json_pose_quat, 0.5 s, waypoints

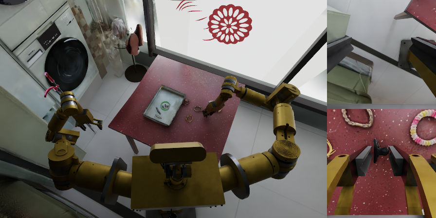R 448 -288 35, 20 4 -98, 18 -98 0, 31. L 346 485 91, -2 -1 -100, 1 -100 1, 91. Camera -160 41 1217, 49 -1 -87, -4 -100 -1
{"right": {"position": [0.448, -0.288, 0.035], "rotation": [0.011, -0.991, -0.088, -0.101], "gripper": 0.031}, "left": {"position": [0.346, 0.485, 0.091], "rotation": [0.003, 1.000, 0.007, -0.010], "gripper": 0.091}}

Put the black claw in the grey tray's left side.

{"right": {"position": [0.451, -0.279, 0.059], "rotation": [0.020, -0.983, -0.149, -0.103], "gripper": 0.024}, "left": {"rotation": [0.004, 1.000, 0.007, -0.010]}}
